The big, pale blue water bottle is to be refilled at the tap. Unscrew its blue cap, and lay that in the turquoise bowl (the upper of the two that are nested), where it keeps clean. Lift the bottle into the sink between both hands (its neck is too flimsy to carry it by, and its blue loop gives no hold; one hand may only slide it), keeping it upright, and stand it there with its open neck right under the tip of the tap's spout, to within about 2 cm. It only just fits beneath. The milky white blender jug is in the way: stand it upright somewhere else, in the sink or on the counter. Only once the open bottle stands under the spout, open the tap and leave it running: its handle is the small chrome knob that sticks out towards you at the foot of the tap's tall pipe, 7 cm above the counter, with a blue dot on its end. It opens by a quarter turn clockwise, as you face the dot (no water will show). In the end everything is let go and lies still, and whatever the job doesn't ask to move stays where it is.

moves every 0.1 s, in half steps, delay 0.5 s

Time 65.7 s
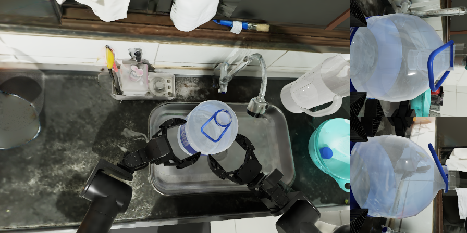C572 R569697284434516573574500567104e655650175 L555698288588524540541499409103e470661184

R484480497 L520474499506504494500
R484480497 L520474499504504496500
R484480497 L520474497504504496500
R484480497 L520472497506504494500
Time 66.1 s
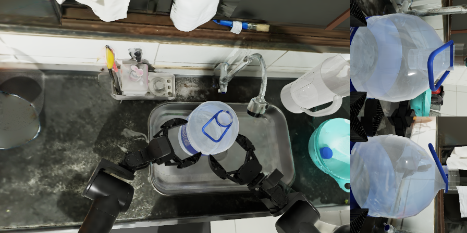C572 R570698284434516573574500567104e655650175 L556699288589524540541499409103e470661185

R484480497 L518474497506504494500
R482482497 L518474497506504496500
R482482497 L518476497504504496500
R482480495 L518476497504504494500
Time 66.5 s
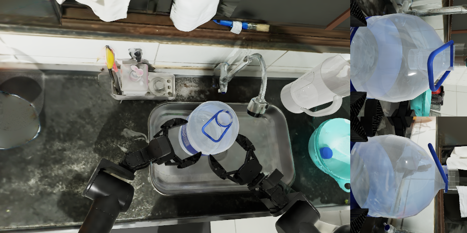C572 R570698284434516574574500567104e655650174 L556699288589524540541499409103e471661185

R482480495 L518474497504504494500
R482480497 L518474497504504494500
R496482496 L532478498504504496500
R508484498 L544480500504504496500
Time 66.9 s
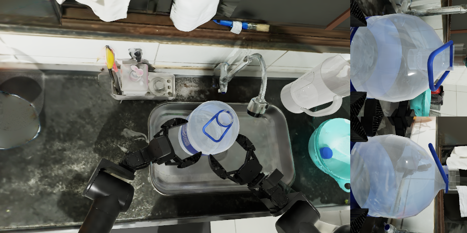C572 R571698284434516574575500567104e655650174 L556699288589524540541499409103e471661185

R520486499 L556480499506504494500
R524486499 L560480499506504494500
R526484499 L562478499504504494500
R526482499 L560474501504504494500
R508482498 L544474500504504496500e507498518
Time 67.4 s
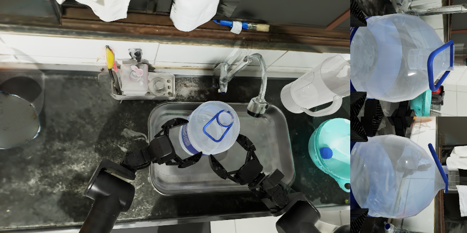C572 R573698284434516574575500567103e656649174 L558699288589524540541499409103e472661185

R504486498 L540476498504504496500e501498518
R506486498 L542478498506504496500
R508486498 L544478498504504494500
R498490498 L534482498504504494500
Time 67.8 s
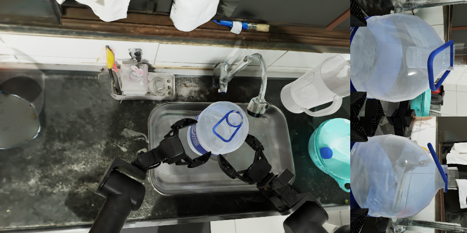C572 R581699285434516574575500567103e658647174 L566700288589524539541499409103e476662187

R490494497 L524488497504504496500
R484496497 L520492497504504496500e497496514
R482494495e488510495 L518492495e495496514
R482498493 L516496493
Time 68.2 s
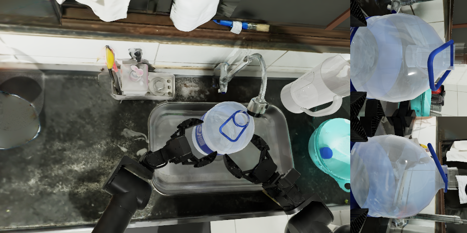C572 R585699285434516574575500567103e659646174 L571701289589524540541499409103e477662189

R482502493 L518500491
R482506491 L518504491
R482508491 L517504489
R481508489 L515504487e496498506
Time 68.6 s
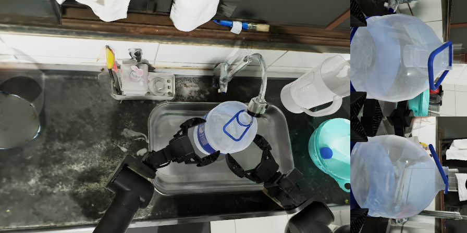C572 R586700286434515574575499566103e658647174 L572700290589522540541500409103e478662191

R481508487 L515504485e496498506
R481508487 L515504485
R481508487 L515504485
R481508487 L515504485
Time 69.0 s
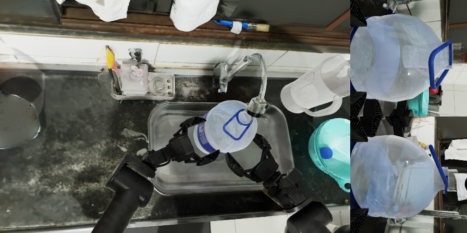C572 R586700286434513574575499566103e657648174 L572701290589521540541501409103e478662192

R481508487 L515504485
R481508487 L515504485
R481508487 L515504485
R481508487 L515504485
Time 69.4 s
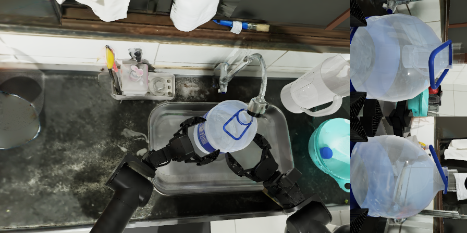C572 R587700287434513574575499566103e657648174 L572701291589521540541501409103e477661193

R481508487 L515504485
R481508487 L515504485
R481508487 L515504485
R481508487 L515504485
R488504491498496500514 L510502492498502500514
R492502494500498500500 L504502496
R498502496 L500502498500500500500
R504500498 L494500502
R510498492 L486498499
R515496485 L478494495
R519494479 L472490493
R521492477 L468486494
R521492477 L468486494e467492490
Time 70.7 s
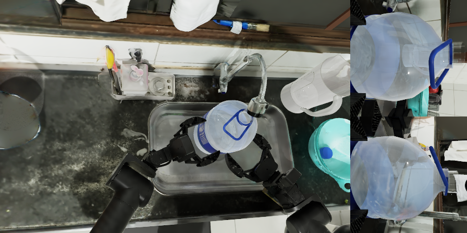C572 R586700286433513574574499567106e657648174 L573701290589521540540501409106e476661192

R517492479 L472484497
R513494483 L478486497
R507496490 L486490501
R508494492 L484492503
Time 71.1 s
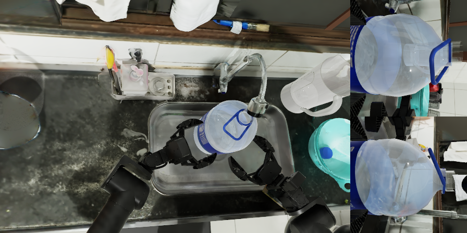C572 R590699283433513573574499567106e659646172 L568700287589521539540501408106e473661190

R508492494 L486490503
R508494494 L486490503
R508494494 L486490503
R508494492 L486490505
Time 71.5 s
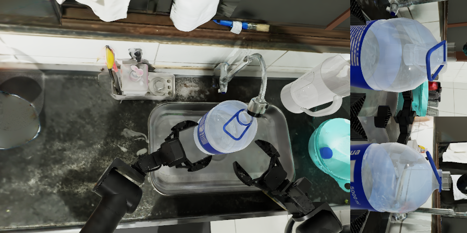C572 R592698279433513573574499567106e662643170 L564698286590521539540501408106e469659188

R508494492e501496488 L486490503
R504498496e498500490 L490492504
L492494506
L494494506
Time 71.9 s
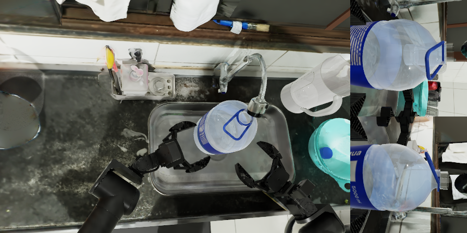C572 R594697278433513573574499567106e663642169 L563697285590521539540501408106e467659187

L494494506
L494494506
L494496506
L496496504
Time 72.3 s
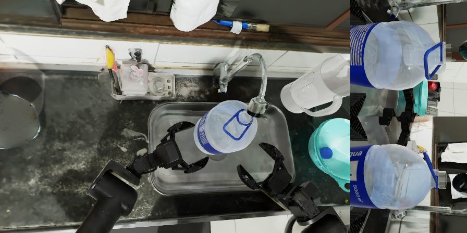C572 R595696277434513574574499567106e663641168 L562697284589521539540501408106e466659187

L498498504
hold
hold
hold
R520500509494504498492
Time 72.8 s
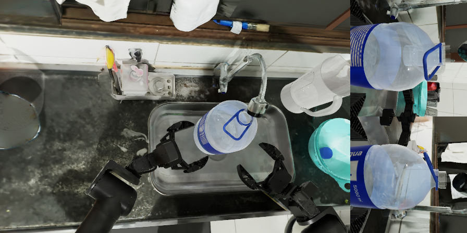C572 R595696277434513574574499567106e664640168 L561696285589521540540501409106e466659187

R543500518486506497492
R556498533482510497483
R556500541482514497486
R548500538484512499491
R544500544482512501487
R543502554480516501490
R535494552486514499492e505496518
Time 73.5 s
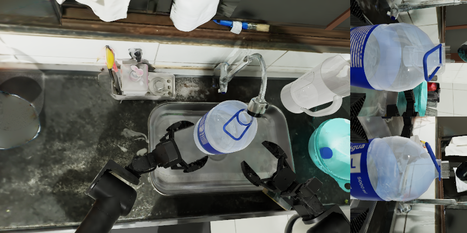C572 R602697281437521575577504563097e667637169 L561697285589521540541501409106e466659187

R529494557484514501488e501502520
R529498567478520503490
R519490553486514503493
R509488554484512503489
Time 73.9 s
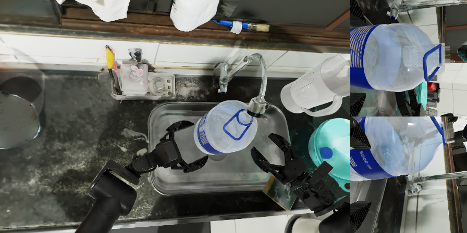C572 R612699290446532578584513553081e671633173 L561696285589521540541501409106e466659187

R509500566474518503491
R496486576474518503486
R488484575474518503490
R473484567472514501487
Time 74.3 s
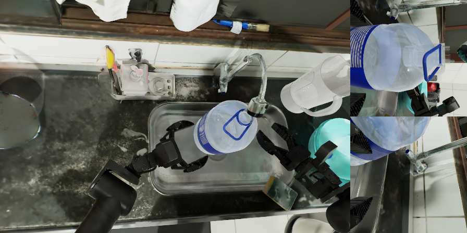C572 R617699300454542578589520541070e671633179 L561696285589521540541501409106e466659187

R463482564470512501491
R451478559470510501491e441526601
R443476555470510501495e429520606
R460478536484506503500
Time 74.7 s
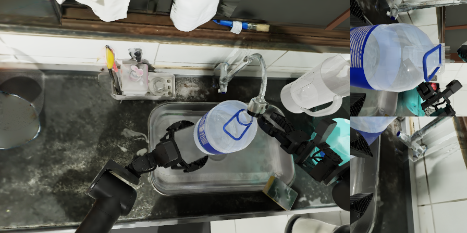C572 R618700312463558573593530523057e668636191 L561696285589521540541501409106e466659187

R459478528484502499500
R449494519472504495500
R441480527482502501500
R447480523482500499500
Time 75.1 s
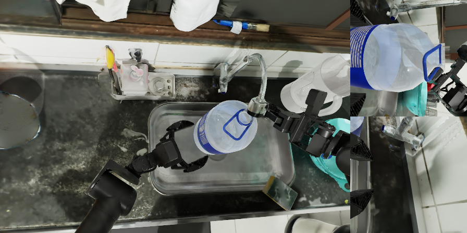C572 R608699322469575559594533507046e658640208 L561696285589521540541501409106e466659187

R443488513476500495500
R433482515478500499500
R441492513480500499500
R448502511484500497500
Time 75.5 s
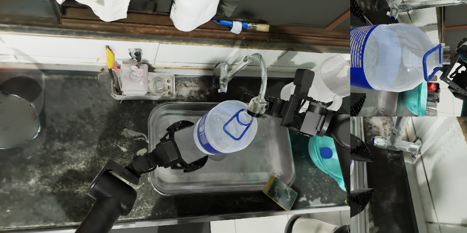C572 R598696326470582548594533501046e646640224 L561696285589521540541501409106e466659187

R456502508488498497500
R476514509494500498500
R491522510
R496526506
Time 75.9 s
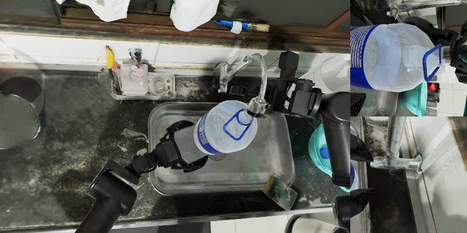C572 R587695328473590534595531495046e635635236 L561696285589521540541501409106e466659187

R496516504
R498512506
R498512506
R498510504
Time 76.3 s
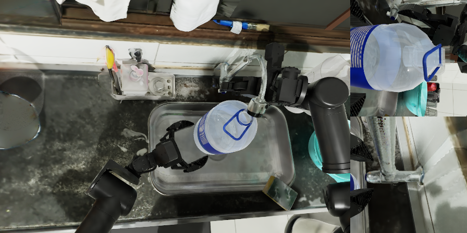C572 R581698329474592529595529494046e628632242 L561696285589521540541501409106e466659187

R498510504
R498510504
R498510504
R500508504
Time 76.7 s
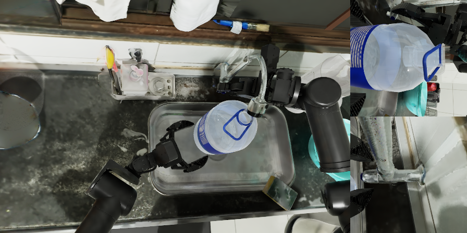C572 R580701330474592529595529494046e626631242 L561696285589521540541501409106e466659187

R500504502498500500460
R502500502500500500460
R502498502500500500466
R496498502500500500477
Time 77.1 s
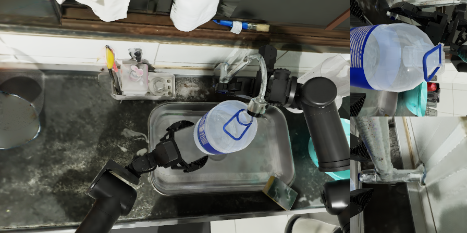C572 R579703331474592529595529494046e625631243 L561696285589521540541501409106e466659187

R498498502500500500477
R498498502500500500477
R498498502
R498498502
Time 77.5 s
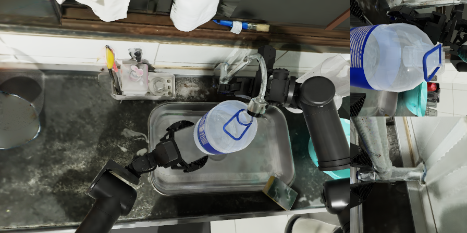C572 R580704331474592528596529494024e625630243 L561696285589521540541501409106e466659187

R498498502
hold
R498498502
hold
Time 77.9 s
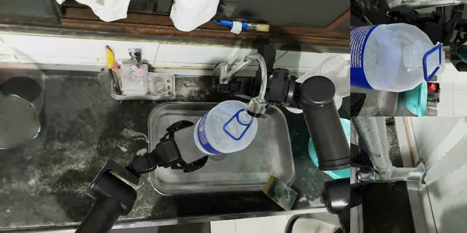C572 R580704331474592528596528494024e626630243 L561696285589521540541501409106e466659187

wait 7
R496498502505502514490
R494496502507502528490
R494496502508502534490
R494496502508502536490
R494496502508504536490
R494496502508504536490
R494496502508504538490
R494496500506504538490
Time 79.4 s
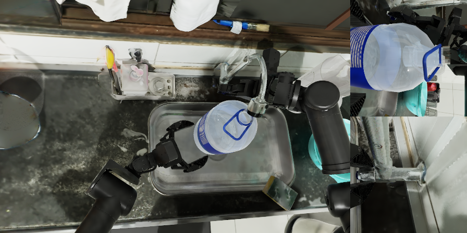C572 R579704331461586531590543494024e630633240 L561696285589521540541501409106e466659187

R494494500506504536490
R494494502506506536490
R494494500506506538490
R494494500506506538490
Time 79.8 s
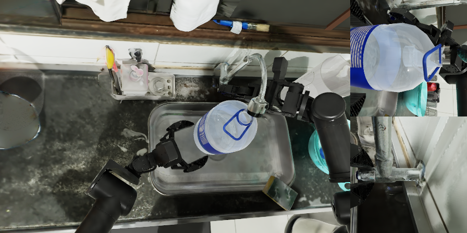C572 R579703331440571537575566495024e635635236 L561696285589521540541501409106e466659187

R494494502506506536490
R494494502506508536490
R496494502506510534490
R496494502505510530490
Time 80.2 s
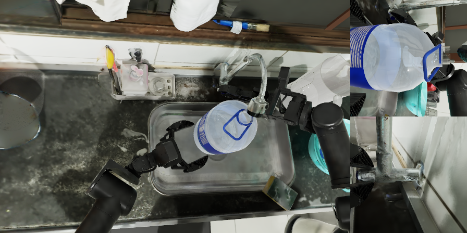C572 R578703332425551542555583496024e637637234 L561696285589521540541501409106e466659187

R496496502503506516533
R496496500500502504533
R496496500500500500529
R504504498498500500512
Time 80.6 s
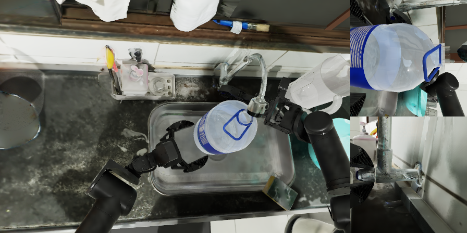C572 R578702332418528549532595498024e634638234 L561696285589521540541501409106e466659187

R506506498
R504506498
R500504498
hold
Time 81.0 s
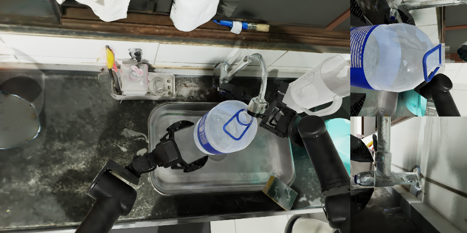C572 R576701332417521552524597499052e632639235 L561696285589521540541501409106e466659187

R502504498497496488500
R502504498495492478500
R502494502497490474500
R500494502497490470500
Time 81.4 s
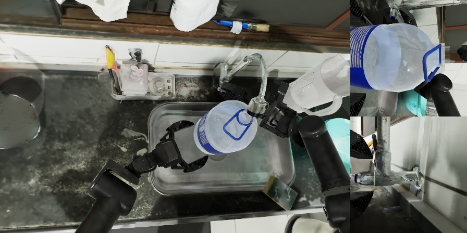C572 R577701332417522552524597499055e632639235 L561696285589521540541501409106e466659187

R498490504498492468500
R500492504498492468500
R500496500497494470500
R500492502497496470500
R498490502497496470500e484500507
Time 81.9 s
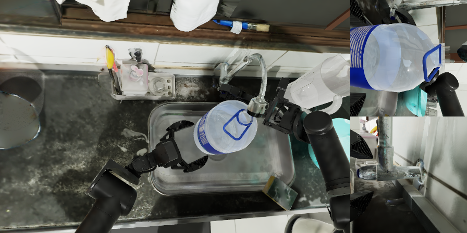C572 R578704331421541545544590496055e635638234 L561696285589521540541501409106e466659187

R498494504494496468500e477498513
R492490506495496470500
R496490506497496470500
R496490504497496470500
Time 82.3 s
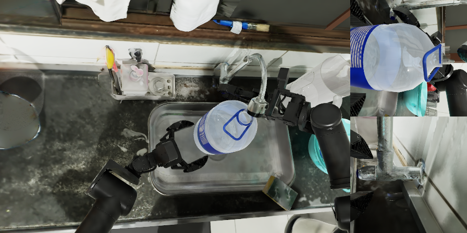C572 R578704331432561540565576495055e636637234 L561696285589521540541501409106e466659187

R494494500495496470500
R492492502495496472500
R496494504495498474500
R496496502497498486460
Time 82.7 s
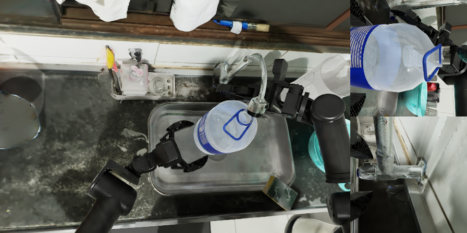C572 R579704331448578535582557494055e632636237 L561696285589521540541501409106e466659187

R494496502500498498460
R502500500500500500460
R502502500500500498468
R502502500500500498468
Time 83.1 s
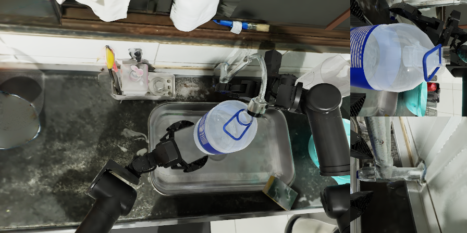C572 R580704331467589530593537494055e627634240 L561696285589521540541501409106e466659187

R502502500500500500468
R502500500503502512490
R500500502505502526490
R500500500506504534490
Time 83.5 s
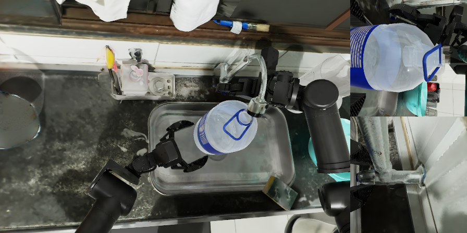C572 R578703331467590530593536495033e626633242 L561696285589521540541501409106e466659187

R500500502506504536490
R498500502508504538490
R498500502508506536490
R498500502506506536490
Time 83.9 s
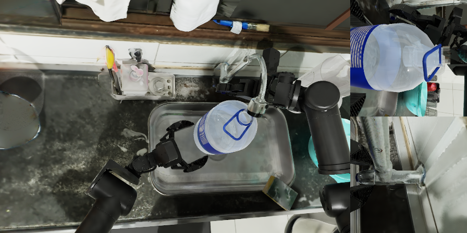C572 R578703331459585532589545495033e628634240 L561696285589521540541501409106e466659187

R498500502506506538490
R498500502506506538490
R498500502506506536490
R498500502506508536490
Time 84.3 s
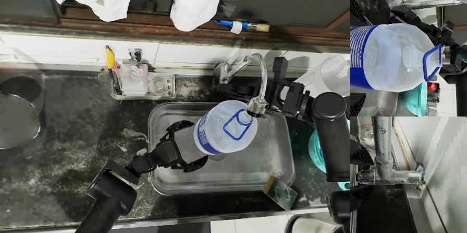C572 R578703331439570537574567496032e634636236 L561696285589521540541501409106e466659187

R498500502504508536490
R498500502504510534490
R498498502505512530490
R498500500503508516526
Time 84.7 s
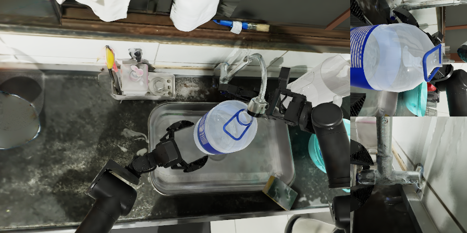C572 R578702332423548542552585497032e635638234 L561696285589521540541501409106e466659187

R498502500500502504527
R498498500500500502524
R498498502500500502510
R498498502
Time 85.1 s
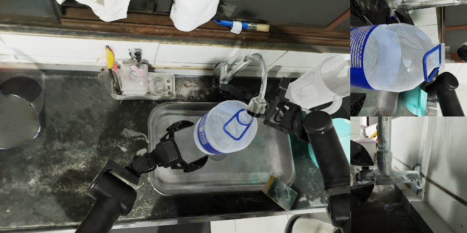C572 R577701332417527549530595499030e633638235 L561696285589521540541501409106e466659187

R496498502
hold
hold
hold
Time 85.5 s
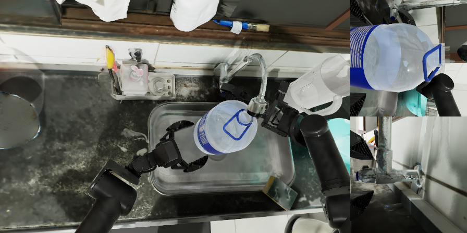C572 R578702332417525550528596498055e632639234 L561696285589521540541501409106e466659187

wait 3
R517494489
R533488480
R545472474
R539456472
R525432479
R511422483
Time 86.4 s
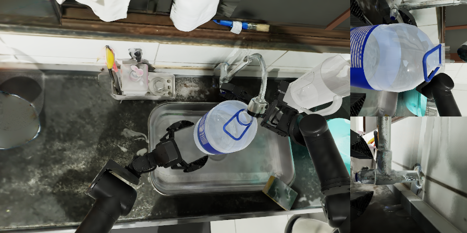C572 R577701331417524550527596499055e634639233 L561696285589521540541501409106e466659187

R501428490
R504444492
R502472494
R504492496
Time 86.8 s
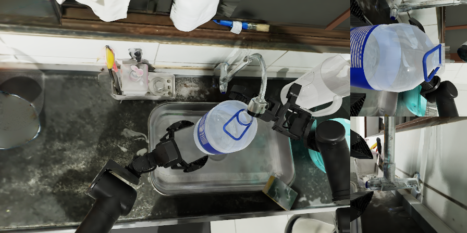C572 R585692327417525550528596497055e642642225 L561696285589521540541501409106e466659187

R502502496
hold
hold
hold
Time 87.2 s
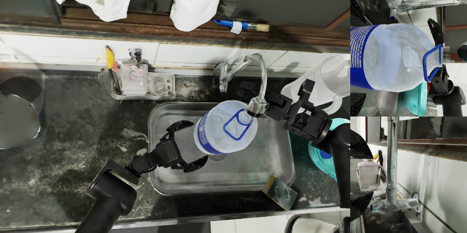C572 R585680326417524550527596499055e646643220 L561696285589521540541501409106e466659187

hold
hold
hold
hold
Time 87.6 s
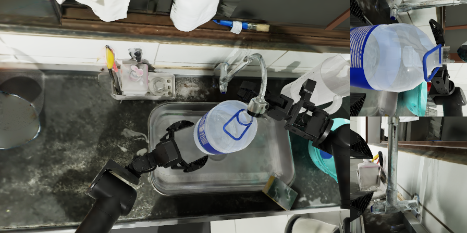C572 R585680325417524550527596498055e647644219 L561696285589521540541501409106e466659187

hold
hold
hold
hold
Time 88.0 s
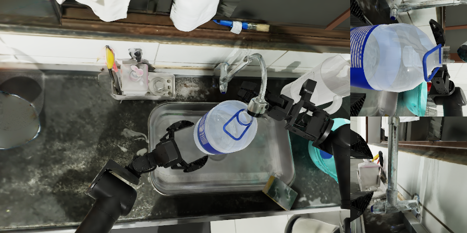C572 R585680325417525550528596498055e647644219 L561696285589521540541501409106e466659187

hold
hold
hold
hold
